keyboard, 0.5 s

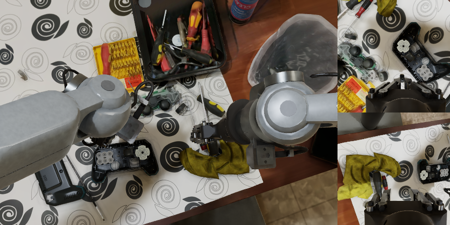R 70 892 123, -34 94 1, -94 -34 -11, 42. L -122 940 144, -1 100 1, -51 0 -86, 9. Camera 999, 0 98 20, 100 0 0

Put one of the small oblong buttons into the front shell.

L> d37 f1 s34 q21 x7
